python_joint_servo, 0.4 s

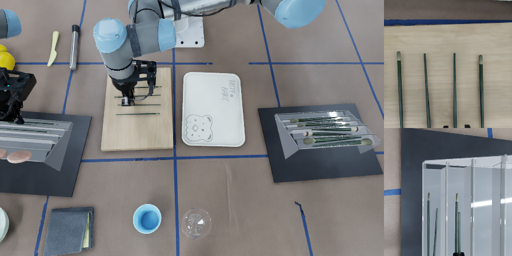R joints 47 -92 105 -61 108 -28, 485 -492 82, 26 -3 -96, 96 -10 26, 3. L joints -22 -161 -59 -94 -105 197, 402 -154 53, 0 0 -100, 100 -1 0, 22. Camera 847 -13 808, -40 8 -91, 6 100 6
right.servo_j([0.829, -1.599, 1.834, -1.071, 1.881, -0.490])
right.gripper.move(0.003)
left.servo_j([-0.390, -2.810, -1.027, -1.639, -1.830, 3.433])
left.gripper.move(0.022)

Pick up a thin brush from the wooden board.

right.servo_j([0.815, -1.591, 1.809, -1.051, 1.871, -0.479])
right.gripper.move(0.000)
left.servo_j([-0.387, -2.813, -1.006, -1.658, -1.828, 3.431])
left.gripper.move(0.015)
